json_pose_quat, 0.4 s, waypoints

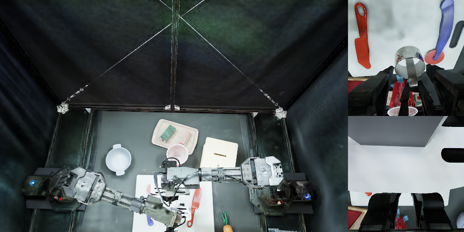R -57 1 142, -20 0 -98, -1 100 1, 12. L -90 -4 133, 21 1 -98, 0 100 1, 47. Camera -209 7 1225, 44 -1 -90, 2 -100 2
{"right": {"position": [-0.057, 0.001, 0.142], "rotation": [0.099, 0.007, -0.995, -0.003], "gripper": 0.012}, "left": {"position": [-0.090, -0.004, 0.133], "rotation": [0.107, 0.003, 0.994, 0.007], "gripper": 0.047}}

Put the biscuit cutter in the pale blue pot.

{"right": {"gripper": 0.000}, "left": {"position": [-0.083, -0.002, 0.135], "rotation": [0.105, -0.001, 0.994, 0.007], "gripper": 0.028}}
